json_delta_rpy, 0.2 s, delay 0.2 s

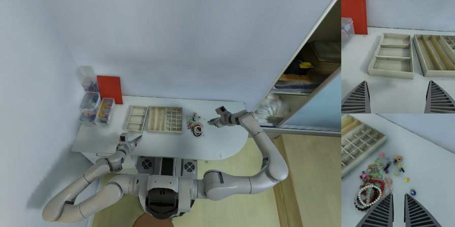R 519 -298 91, 39 38 -84, 64 -77 -5, 22. L 374 258 68, 78 -4 -63, 0 -100 7, 119. Camera -165 -32 1220, 55 2 -84, 6 -100 1

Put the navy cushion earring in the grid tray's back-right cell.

{"right": {"position": {"x": 15.7, "y": -3.3, "z": -7.0}, "rotation": {"roll": -3.2, "pitch": 0.8, "yaw": 4.4}, "grip": 0.18}}
